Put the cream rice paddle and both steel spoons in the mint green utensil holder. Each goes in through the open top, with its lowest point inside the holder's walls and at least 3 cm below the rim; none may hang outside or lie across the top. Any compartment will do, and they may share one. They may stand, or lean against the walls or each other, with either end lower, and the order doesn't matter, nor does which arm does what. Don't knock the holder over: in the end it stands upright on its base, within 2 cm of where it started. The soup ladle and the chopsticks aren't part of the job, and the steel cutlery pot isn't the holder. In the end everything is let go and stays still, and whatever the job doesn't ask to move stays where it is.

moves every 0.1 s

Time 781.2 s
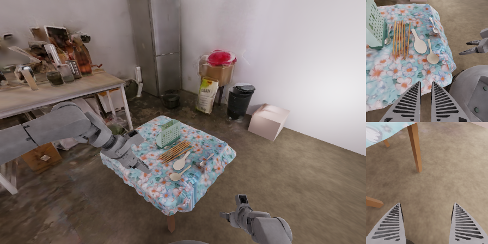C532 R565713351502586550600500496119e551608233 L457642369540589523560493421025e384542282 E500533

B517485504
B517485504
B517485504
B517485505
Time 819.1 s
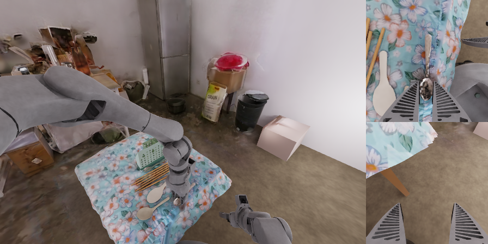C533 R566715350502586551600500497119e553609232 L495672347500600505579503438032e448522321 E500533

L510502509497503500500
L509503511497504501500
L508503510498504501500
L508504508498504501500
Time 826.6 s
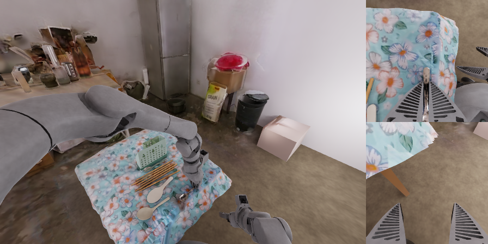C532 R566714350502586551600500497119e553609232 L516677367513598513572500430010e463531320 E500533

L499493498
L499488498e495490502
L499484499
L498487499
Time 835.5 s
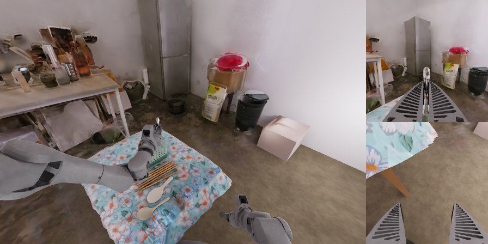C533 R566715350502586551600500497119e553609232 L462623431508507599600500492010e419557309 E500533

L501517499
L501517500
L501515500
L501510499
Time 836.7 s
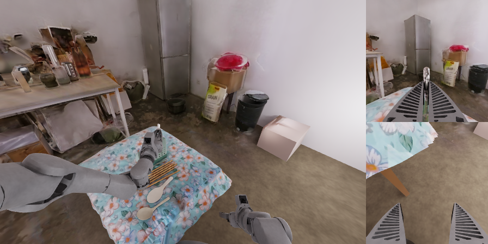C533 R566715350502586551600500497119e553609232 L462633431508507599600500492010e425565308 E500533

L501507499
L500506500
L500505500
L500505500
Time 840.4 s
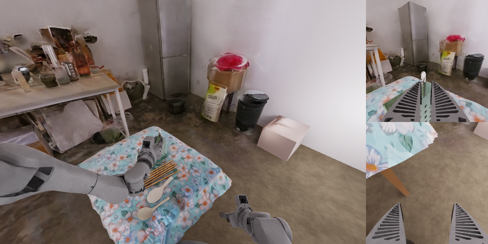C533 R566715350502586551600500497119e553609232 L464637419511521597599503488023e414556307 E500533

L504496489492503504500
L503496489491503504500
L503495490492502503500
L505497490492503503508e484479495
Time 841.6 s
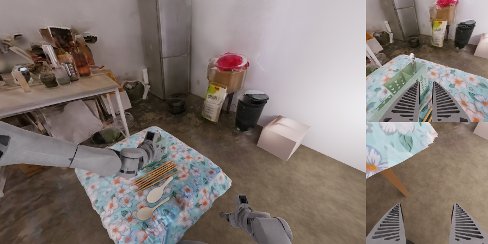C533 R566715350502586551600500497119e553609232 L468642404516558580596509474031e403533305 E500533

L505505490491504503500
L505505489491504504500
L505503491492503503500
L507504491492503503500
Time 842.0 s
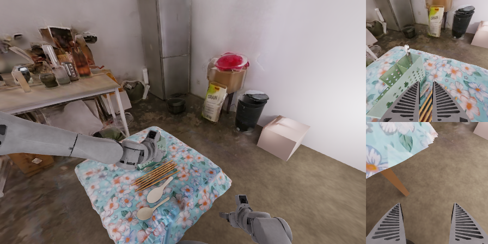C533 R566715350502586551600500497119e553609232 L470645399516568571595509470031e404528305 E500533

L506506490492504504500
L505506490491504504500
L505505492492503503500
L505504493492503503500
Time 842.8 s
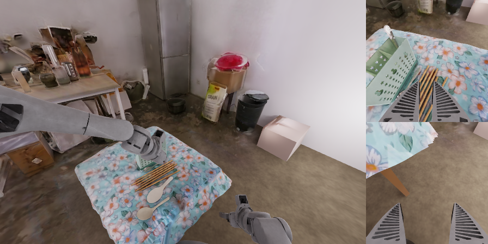C533 R566715350502586551600500497119e553609232 L473652390515585550591508459031e411521310 E500533

L504507491491503504500
L504507491491503504500
L505507491492504503500
L504508491492504503500
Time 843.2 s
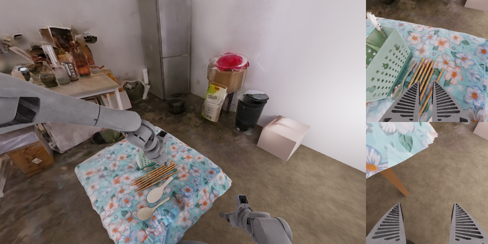C533 R566715350502586551600500497119e553609232 L474655386513591540589507456031e417519313 E500533

L504508491491503504500
L504508491491503504500
L505508491492504503500
L503505494495503502500
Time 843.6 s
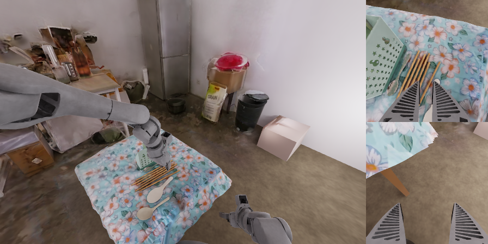C533 R566715350502586551600500497119e553609232 L476659383510595528587506451031e426519317 E500533

L502505493495502502500
L502507492494502502500
L503508492493502502500
L503507492494502502500
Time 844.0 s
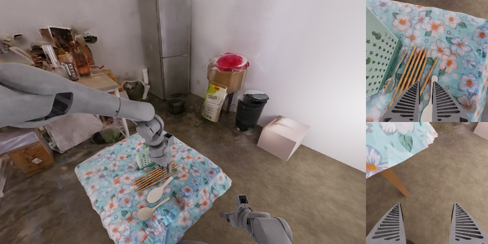C533 R566715350502586551600500497119e553609232 L476661380508598521586504449031e431519319 E500533

L503506493494502502500
L503506493495502502500
L502504494496502502500
L502504494496502501500
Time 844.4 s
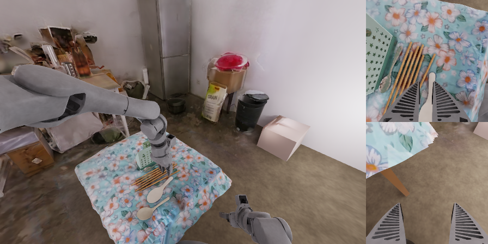C533 R566715350502586551600500497119e553609232 L477663378506599514585502447031e437521320 E500533

L501505495496501501500
L500505496497501502500
L500505496497502502500
L500504496497502501500
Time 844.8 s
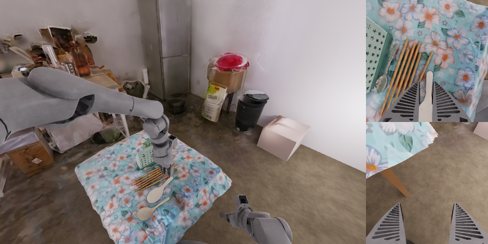C533 R566715350502586551600500497119e553609232 L478665377505599510584501446031e441522321 E500533

L498504497497501502500
L498503497498501502500
L499503497498501501500
L499503497498501501500
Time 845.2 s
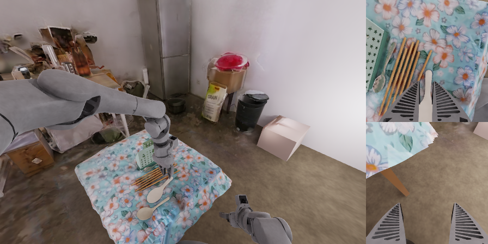C533 R566715350502586551600500497119e553609232 L478666376504600508584500445031e444523321 E500533

L498503498498501502500
L499503497
L498503497498501501500
L498503497
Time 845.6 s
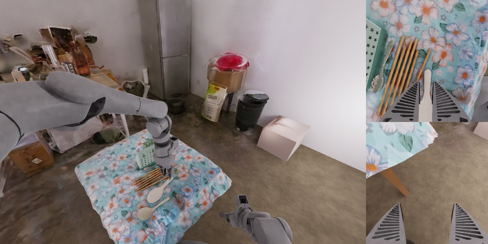C533 R566715350502586551600500497119e553609232 L479666375504600505583500445031e447524321 E500533

L498503498498502501500
L498503498498502501500
L498503498498501502500
L498503497
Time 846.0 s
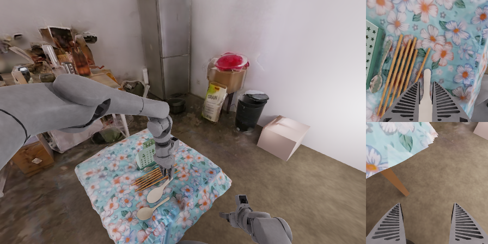C533 R566715350502586551600500497119e553609232 L479667375503600503583499444031e450526321 E500533

L498503497498501501500
L498502498
L498501499
L498500499
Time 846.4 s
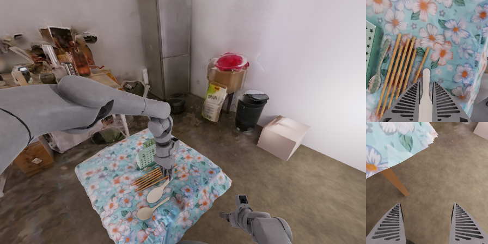C533 R566715350502586551600500497119e553609232 L479668374503600502583499444031e451526321 E500533

L497500499
L497500499
hold
hold
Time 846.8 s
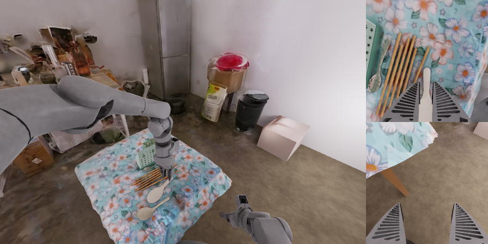C533 R566715350502586551600500497119e553609232 L478668374502600501582499443031e451527322 E500533

hold
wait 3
L500505501
L500510501
L501514500
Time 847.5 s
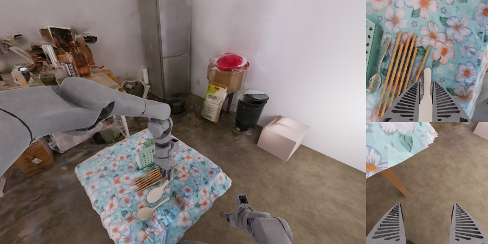C533 R566715350502586551600500497119e553609232 L478670374502600501582499443031e452528321 E500533

L502513500
L502510500
L502510500
L502510501
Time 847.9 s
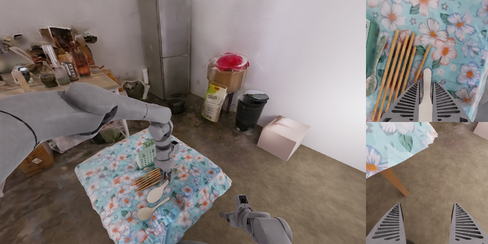C533 R566715350502586551600500497119e553609232 L478673374502600501582499443031e453530321 E500533

L501509501
L501507501
L501506500
L502505500
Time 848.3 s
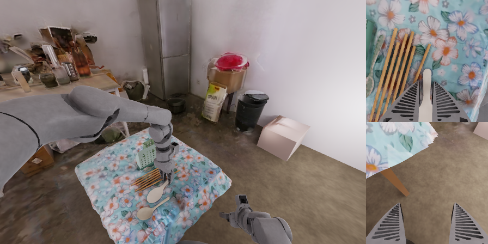C533 R566715350502586551600500497119e553609232 L478675374502600501582499443031e454532321 E500533

L501504501
L501503501
L501502501500500500470
L501502501500500500470
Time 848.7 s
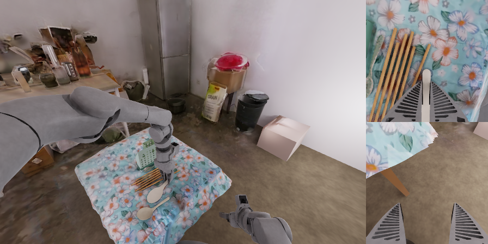C533 R566715350502586551600500497119e553609232 L478675374502600501582499443016e454532321 E500533

L501502501500500500485
L501502500500500500485
L500502500500500500485
L500495499
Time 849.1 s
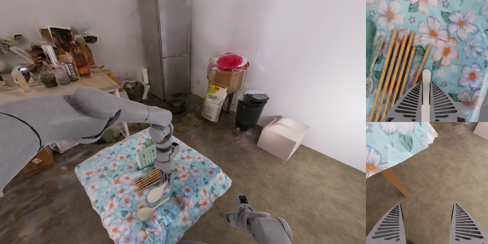C533 R566715350502586551600500497119e553609232 L478676374502600501582499443016e455532321 E500533

L500489499
L501484500
L500487502
L500493501
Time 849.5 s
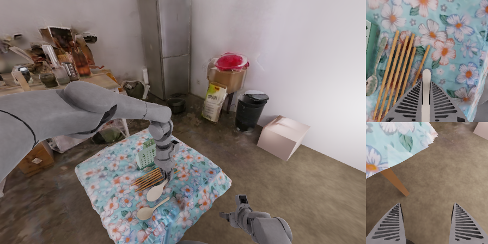C533 R566715350502586551600500497119e553609232 L478672374502600501582499443016e453529321 E500533

L500497500
L501498500
L501498500
L501498500
hold
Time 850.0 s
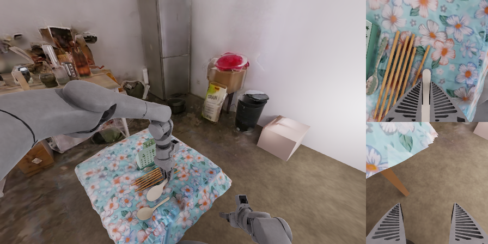C533 R566715350502586551600500497119e553609232 L478671374502600501582499443016e453529321 E500533

hold
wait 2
L498495502502499499490
L497490505504498499490
L497486508506498498490
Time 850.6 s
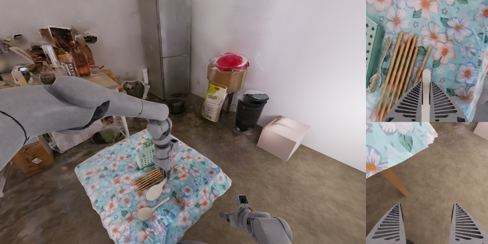C533 R566715350502586551600500497119e553609232 L478669374502600503583500444016e449527322 E500533

L497486508506498498490
L496485508506498497490
L497487508506498498490
L497487508506498498490
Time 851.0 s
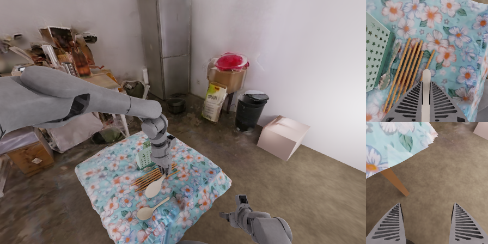C533 R566715350502586551600500497119e553609232 L476663376504599512584503446016e437521320 E500533

L498487508506498498490
L497486509506498497490
L497486509506498497490
L495486509506498498490
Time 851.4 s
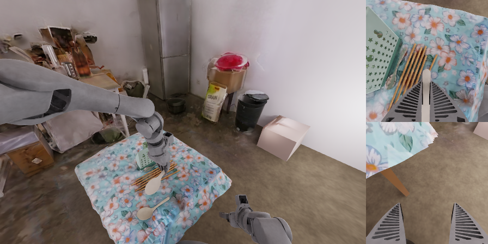C533 R566715350502586551600500497119e553609232 L475658379507598520586504449016e429517318 E500533

L496488509505498498490
L497488509506498498490
L496487510506499498490
L495486510506499498490
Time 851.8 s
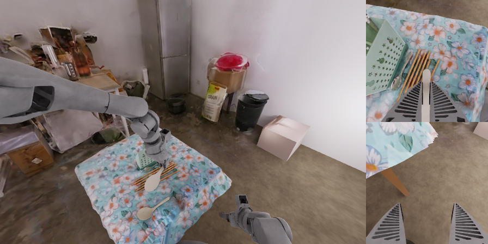C533 R566715350502586551600500497119e553609232 L473653381509596527587505451016e423515315 E500533

L495486510507498498490
L495486510507498498490
L495488509506498498490
L495488509506498498490
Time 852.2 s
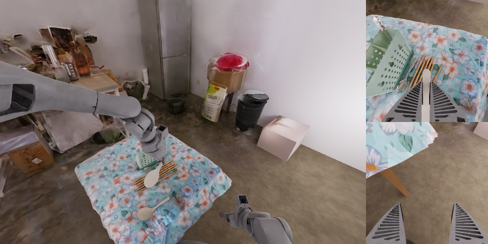C533 R566715350502586551600500497119e553609232 L472648383511594534588507453016e417513312 E500533

L495488509506498498490
L494487509506498498490
L494487509506498498490
L495487509507498498490
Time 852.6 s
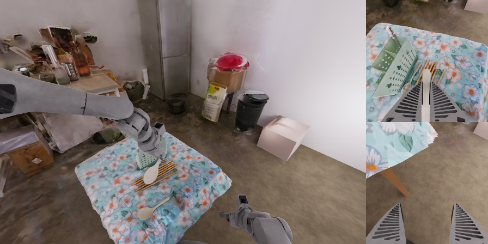C533 R566715350502586551600500497119e553609232 L470643386513590542590508456016e411512308 E500533

L495488509506498499490
L495488508506498499490
L495487509506499498490
L495487509506498497490
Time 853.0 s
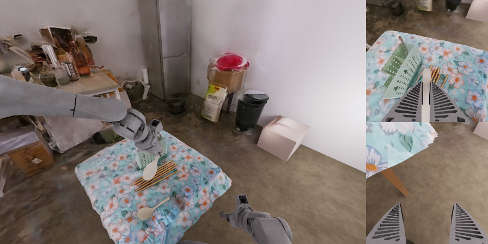C533 R566715350502586551600500497119e553609232 L468639388513587548590510458016e407512305 E500533

L496487509506498498490
L495487509507498498490
L496488508506499498490
L495488508506498498490
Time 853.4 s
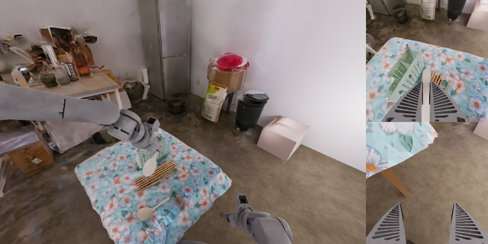C533 R566715350502586551600500497119e553609232 L467633391514582556592510462016e402512301 E500533

L495487509506498498490
L495487509506498498490
L494487509507498498490
L495487509507498498490
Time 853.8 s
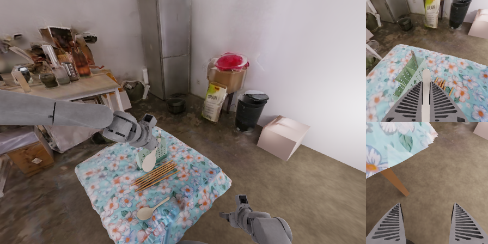C533 R566715350502586551600500497119e553609232 L465628395515576563593511465016e398513298 E500533

L496489507506498498490
L495489507506498498490
L495489508506498498490
L495489508506498497490
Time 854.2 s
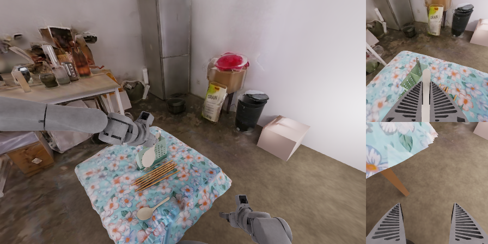C533 R566715350502586551600500497119e553609232 L463623398515570570594511468016e395514295 E500533

L495489507507498497490
L495489507507498498490
L495491505505498498490
L495491506505498498490
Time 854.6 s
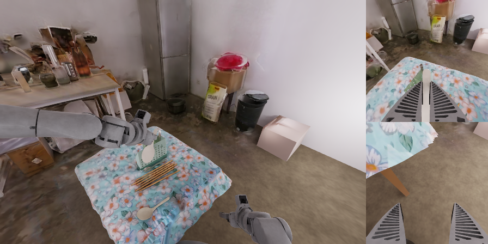C533 R566715350502586551600500497119e553609232 L461618400515564576595511472016e392516292 E500533

L495490507507498498490
L495490507507498497490
L495491507507498497490
L495490507507498497490
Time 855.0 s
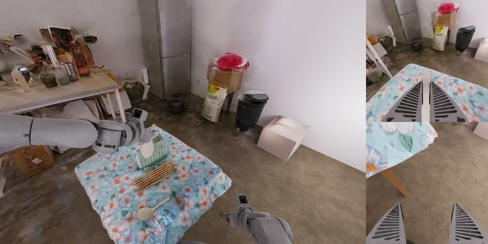C533 R566715350502586551600500497119e553609232 L459613403515555582596510475016e391518290 E500533

L497494504504498498490
L496494505505498498490
L496491507507498498490
L494491507508497497490
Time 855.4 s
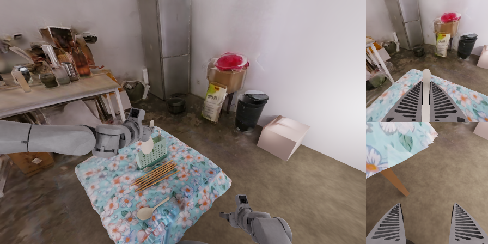C533 R566715350502586551600500497119e553609232 L458610406514549586597510478016e390520289 E500533

L495491507508497497490
L496495504506498498490
L495495506507498497490
L493493509510497496490e504508507
